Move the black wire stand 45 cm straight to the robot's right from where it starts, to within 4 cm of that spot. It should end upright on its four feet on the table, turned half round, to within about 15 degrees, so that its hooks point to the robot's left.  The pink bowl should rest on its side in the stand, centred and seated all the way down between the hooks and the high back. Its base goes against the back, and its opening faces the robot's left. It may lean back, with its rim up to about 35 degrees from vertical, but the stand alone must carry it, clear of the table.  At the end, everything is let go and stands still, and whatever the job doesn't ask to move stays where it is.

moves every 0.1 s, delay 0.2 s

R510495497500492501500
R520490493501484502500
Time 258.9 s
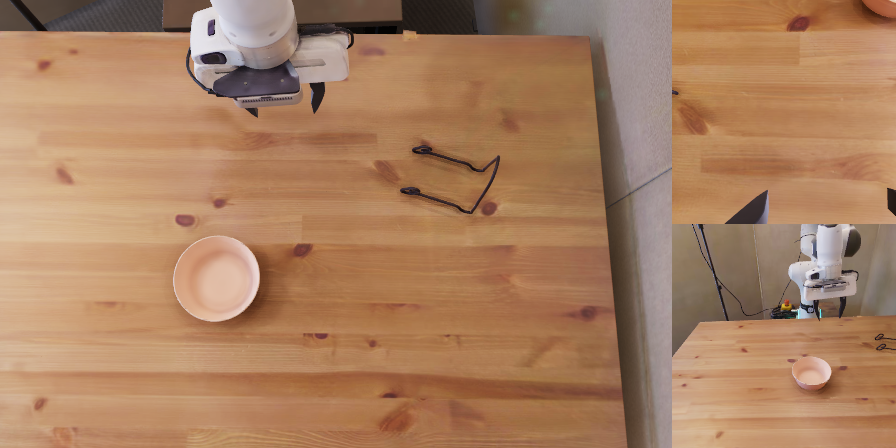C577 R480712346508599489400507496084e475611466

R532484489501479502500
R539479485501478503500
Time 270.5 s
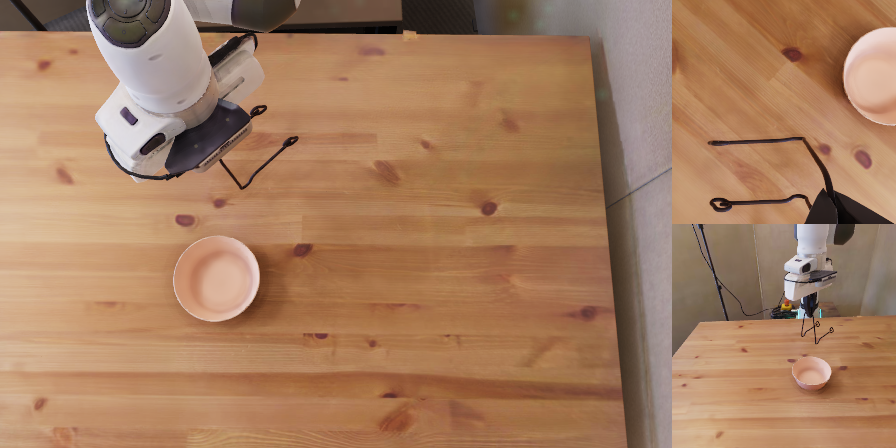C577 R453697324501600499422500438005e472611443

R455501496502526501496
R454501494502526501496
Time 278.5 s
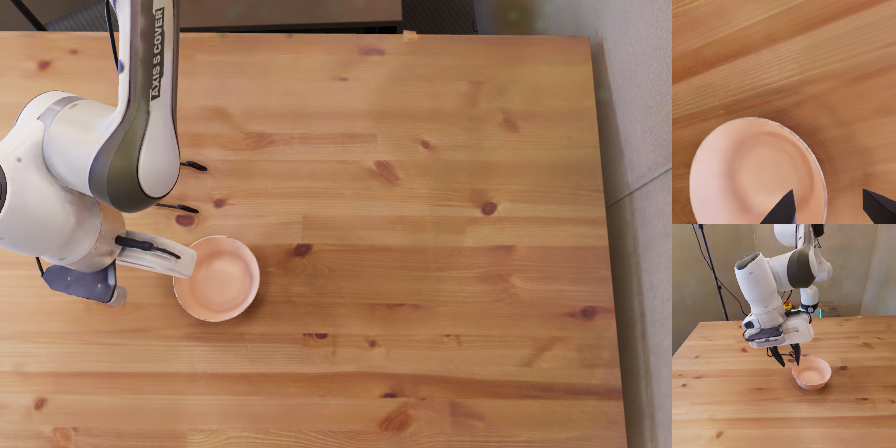C577 R439724287528596493407529523049e454630403

R504509505
R504508505
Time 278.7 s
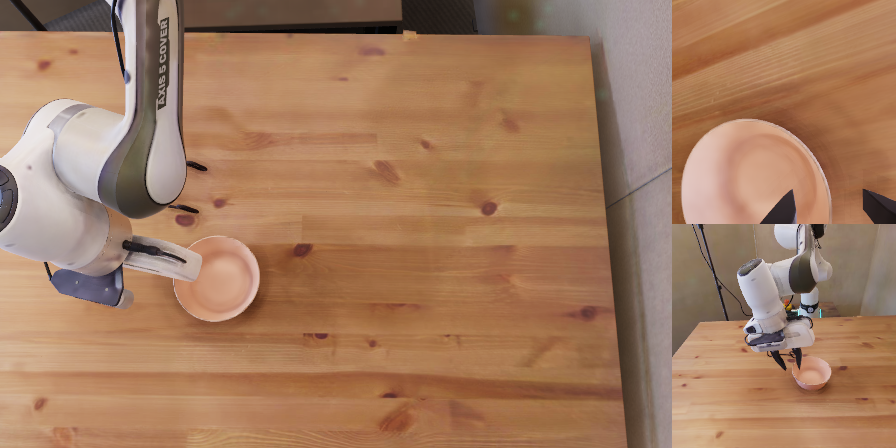C577 R439726287528596493407529523049e454631402

R504509505
R505510505
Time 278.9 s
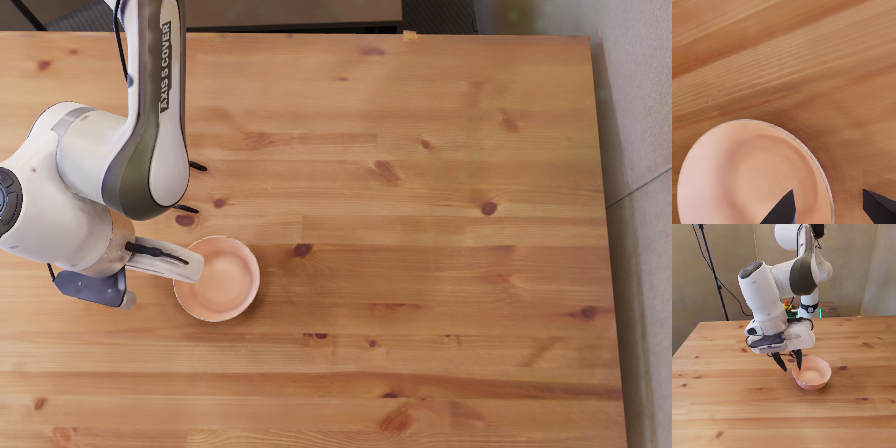C577 R440727287528596493407529523049e454631402

R505511505
R505509505
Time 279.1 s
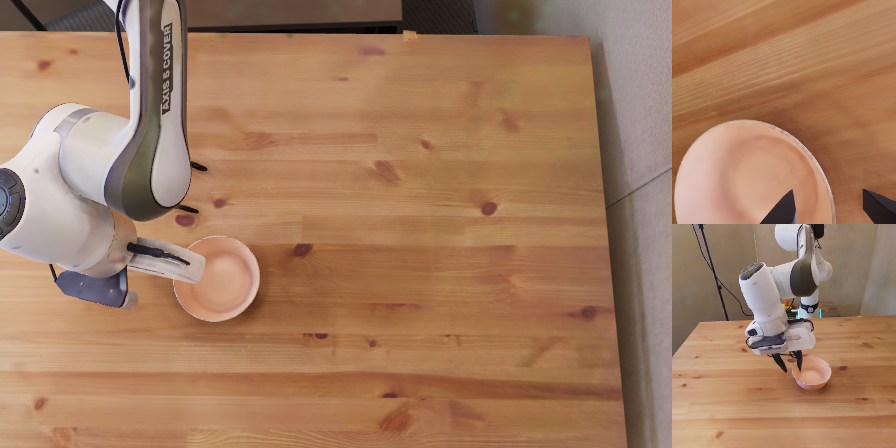C577 R440728287528596493407529523049e454631401

R504506505
R503503505
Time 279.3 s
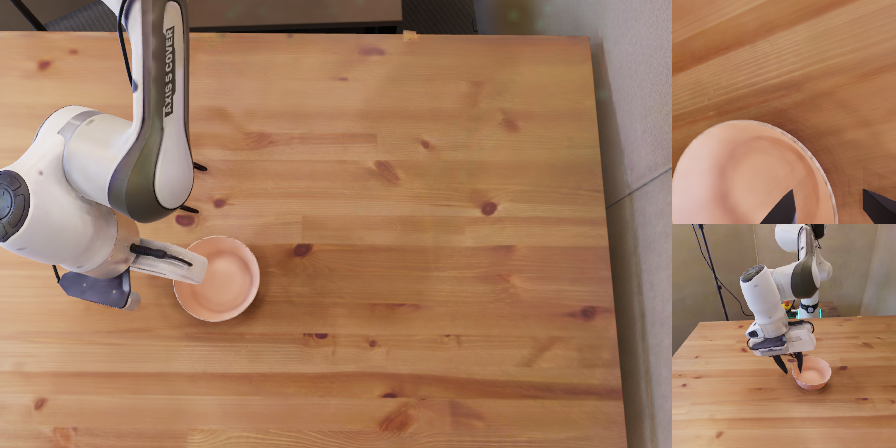C577 R440729287528596493407529523049e454632401

R502501505
R502501505
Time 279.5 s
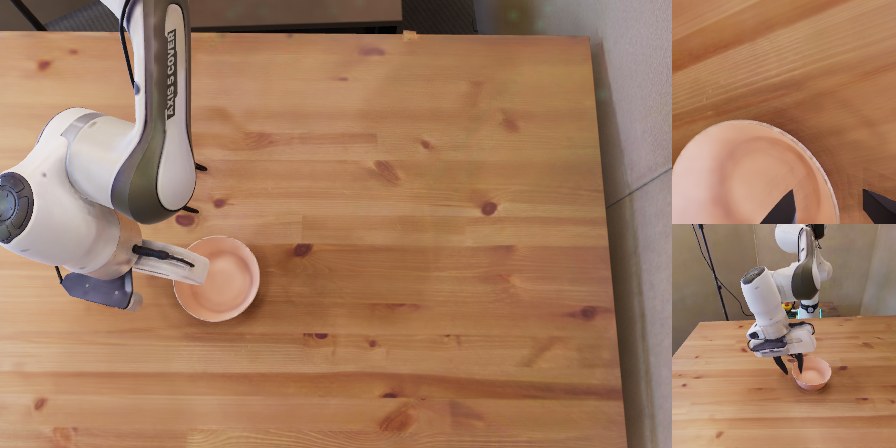C577 R440730287528596493407529523049e455632401

R502500505500500499460
R502499505500500499460
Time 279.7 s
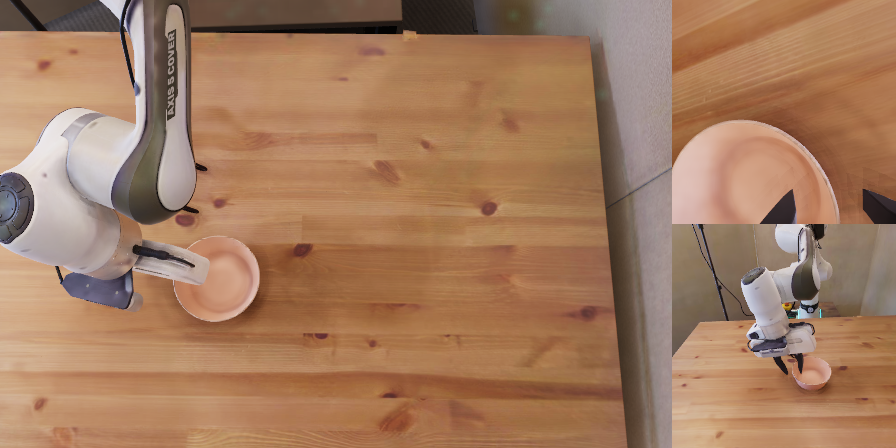C577 R440730287528596493407529523049e455632401

R502498504500500500466
R501497504500500500485
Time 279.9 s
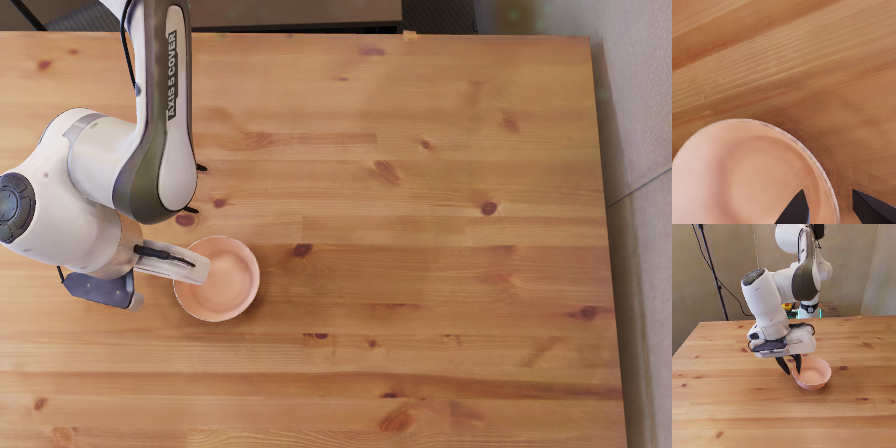C577 R441731287528596493407529524015e455632401

R500498504500499500494
R499501503500500500495
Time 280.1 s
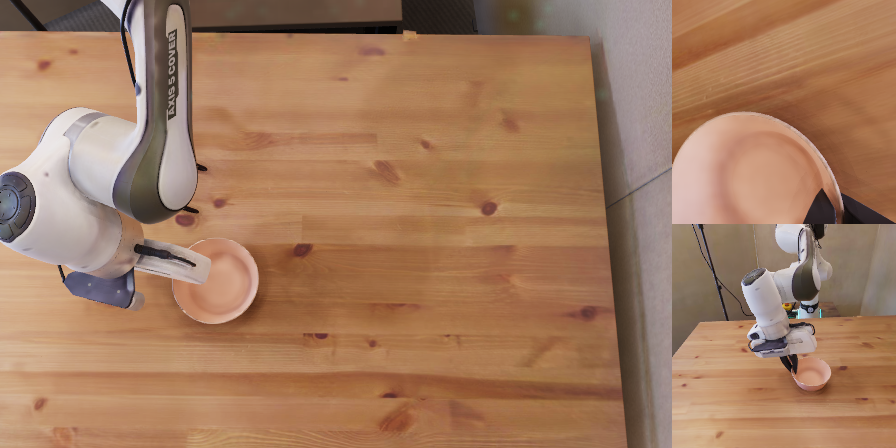C577 R441730287528596493407529524005e455631401

R499501502
R499501502
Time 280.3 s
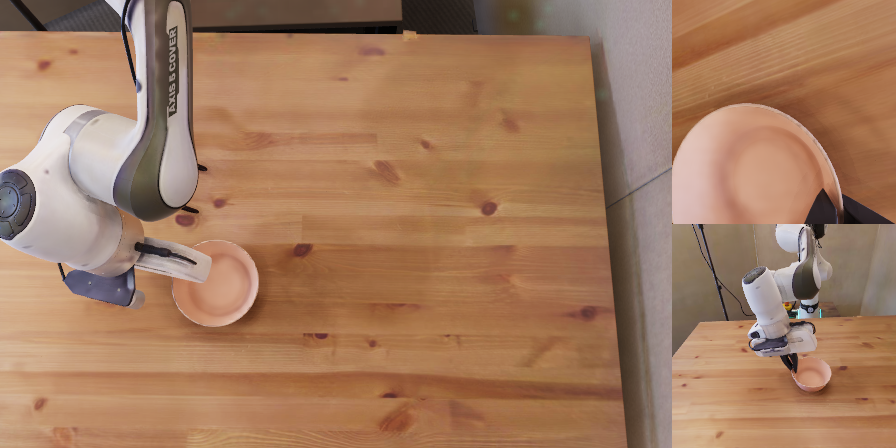C577 R441730287528596493407529524005e455631402

R499501502
R499501502
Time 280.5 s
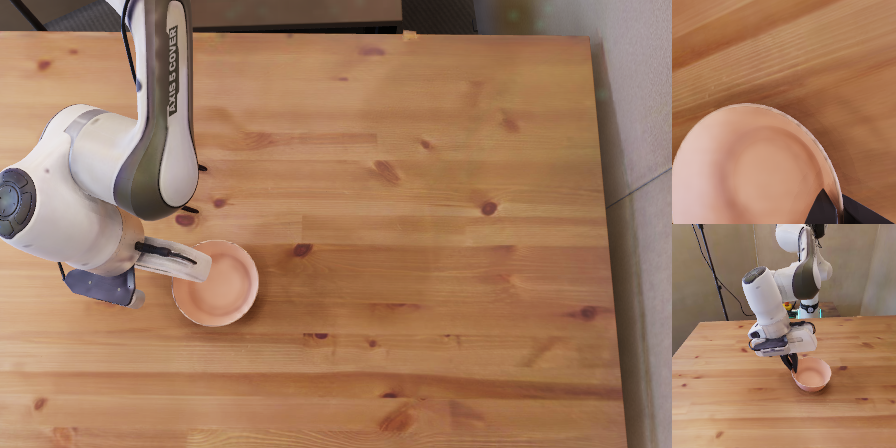C577 R441730287528596492407529524005e455631402

hold
hold
